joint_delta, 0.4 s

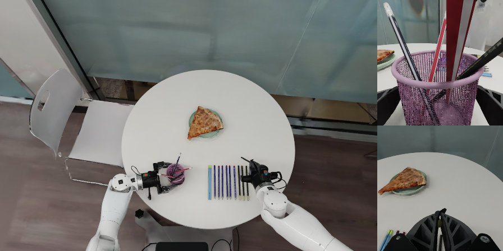R joints 5 4 -37 -132 86 3 -32, 430 -274 197, 84 13 -53, 11 -99 -6, 6. L joints 78 -68 -74 -62 -17 -17 -70, 416 64 52, 23 -96 -16, -97 -24 0, 86. Camera 43 -29 1296, 46 2 -89, 1 -100 -2

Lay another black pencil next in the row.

R407456394523380301374494 L500500500500500500500459
